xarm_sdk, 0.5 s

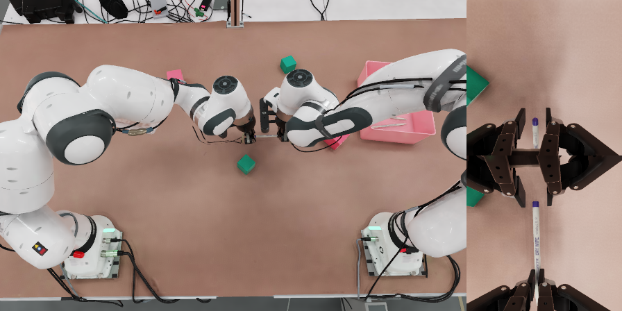R 371 -159 55, -1 1 -100, 100 2 -1, 9. L 369 -51 48, 0 -26 -97, 100 2 -1, 32. Camera -93 21 1040, 36 0 -93, -1 -100 -1
right.set_servo_cartesian([370.6, -158.7, 54.6, -179.6, -0.4, 90.9])
right.set_gripper_position(87)
left.set_servo_cartesian([369.2, -50.8, 48.1, -179.6, 15.2, 91.1])
left.set_gripper_position(302)

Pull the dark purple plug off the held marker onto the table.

right.set_servo_cartesian([369.8, -160.3, 57.7, -179.8, -0.5, 91.0])
right.set_gripper_position(1)
left.set_servo_cartesian([371.3, -51.8, 48.1, -179.8, 14.7, 91.2])
left.set_gripper_position(299)
